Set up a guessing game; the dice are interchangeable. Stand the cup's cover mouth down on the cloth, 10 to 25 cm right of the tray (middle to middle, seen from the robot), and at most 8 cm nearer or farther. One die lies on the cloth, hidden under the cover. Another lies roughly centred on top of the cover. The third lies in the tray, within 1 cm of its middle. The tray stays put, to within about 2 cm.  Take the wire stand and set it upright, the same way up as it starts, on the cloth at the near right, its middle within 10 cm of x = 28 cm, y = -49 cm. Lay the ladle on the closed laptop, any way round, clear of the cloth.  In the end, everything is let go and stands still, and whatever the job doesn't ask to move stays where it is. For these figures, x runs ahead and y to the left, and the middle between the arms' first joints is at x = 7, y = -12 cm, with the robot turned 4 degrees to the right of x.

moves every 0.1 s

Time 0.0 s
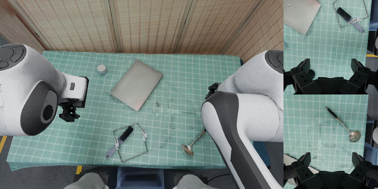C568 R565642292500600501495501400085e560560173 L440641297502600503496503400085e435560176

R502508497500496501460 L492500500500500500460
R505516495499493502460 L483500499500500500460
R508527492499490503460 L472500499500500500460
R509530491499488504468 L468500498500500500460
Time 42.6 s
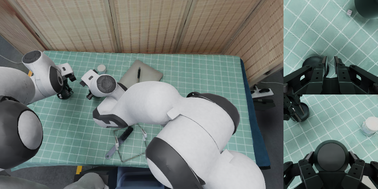C568 R433698339461587531562501578068e525581261 L396702337500600500556500417017e428563255

R474513521 L467500495500489500500
R483521514 L467501495500489500500
R492525508 L471501496500490500500
R499519503 L481500497500494500500
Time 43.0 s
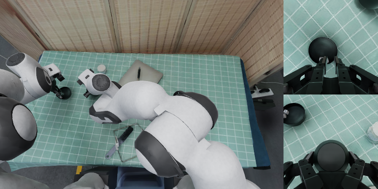C568 R427707343461587531562500578068e520589265 L383703335500600501568500427017e424564256

R499510502 L486500498499495500500
R498504501 L487500498499495500500
R500506501 L483500498500495500500
R500507501 L486500498500496499500
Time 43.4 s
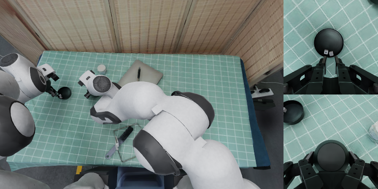C568 R427709343461587531562500578068e519591266 L377702334500600500573500432017e423565257

R500505501 L491500499500497499500
R499502501 L495500500
L497502500
L497505499500499500500
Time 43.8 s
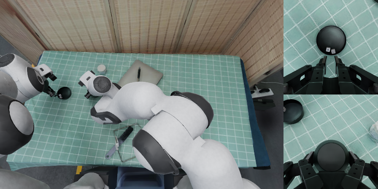C568 R427710343461587531562500578068e519592266 L375703334501600500575500433017e422566258

L495506499
L494506500500498500500
L495505500
L497503501
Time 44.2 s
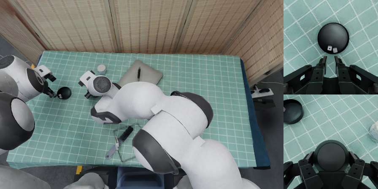C568 R427710343461587531563500578068e518592266 L373705334501600500576499435017e421567259

hold
hold
hold
hold
R500500500500500500517 L505504506
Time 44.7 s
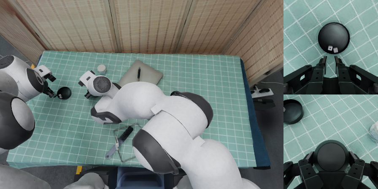C568 R427710343461587531563500578068e518592266 L373705334501600500576499435017e421568260

R500500500500500500517 L510508511500499500500
R500500500500500500517 L514513518
R500500500500500500511 L514515519500498501500
R500490500 L508514513
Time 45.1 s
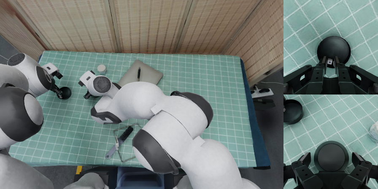C568 R427710344461587531563500578085e518592266 L378710340501600500577499436017e422570264

R500480500 L503513505
R504469496 L499511500
R509466492 L499509500
R509475492 L500507501
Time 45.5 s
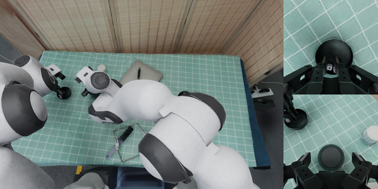C568 R428699343461586532563500578085e522585263 L379715341500600500577500436017e422573267

R516485486497503498463 L498503499
R522492480495506497463 L495500497
R528493474494507496468 L494499495
R528494474495506496477 L495500495
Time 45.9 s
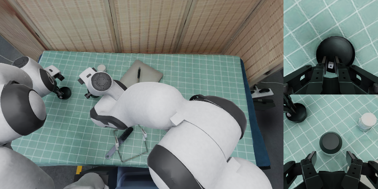C568 R437694335467590529569502572058e527575257 L377715340500600500577500436017e421574267

R528499475496506497486 L498500497
R528499475496506498495
R528497475496506497500 L501499500500500500484
R528496475495506497500 L501499500500500500484
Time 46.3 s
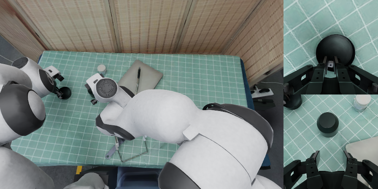C568 R447693326472592527575503567048e530569250 L377715339500600500577500436013e421573267

R528497475495506497500 L500499499500500500487
R528498475495506497500 L500500499500500500491
R528498474495506497500 L500500499500500500491
R527497475496506497500 L500499500500500500491
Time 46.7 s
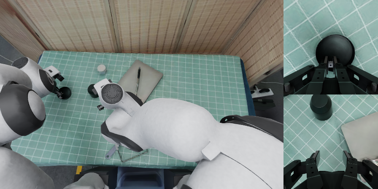C568 R459692315480595522581504558048e536562242 L377715339500600500577500436009e421573267

R528497474496505497500
R528497474495505497500
R528497475495506497500
R528497475495506497500
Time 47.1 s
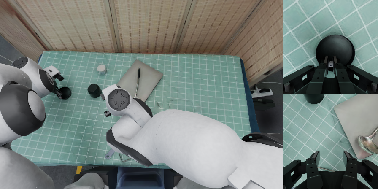C568 R470691306486597517586504550048e542557234 L377715339500600500577500436009e421573267

R528498474496506498500
R528498474496506498500
R528497475495506497500
R527497475495505497500
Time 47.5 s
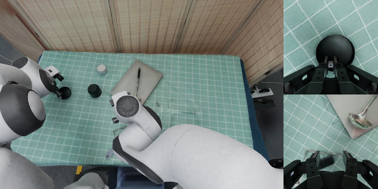C568 R480691297490599513590503543048e546554226 L377715339500600500577500436009e421573267

R527497475495505497500
R528498474496506497500
R528498474495506497500
R525497477496505498500
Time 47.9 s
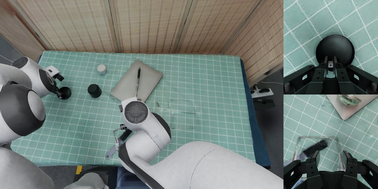C568 R493689286496600507594502533048e553552216 L377715339500600500577500436009e421573267

R516498484497503499500
R513499488498502499500
R514500487497503498500
R515499486497503498500
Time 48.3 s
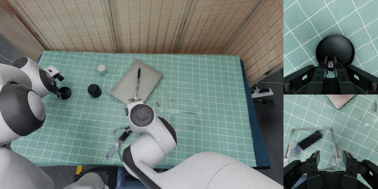C568 R498689281498600504596501530048e556551211 L377715339500600500577500436009e421573267

R512498488
R507499492499501500500
R506500493499501500500
R506500494498501500500
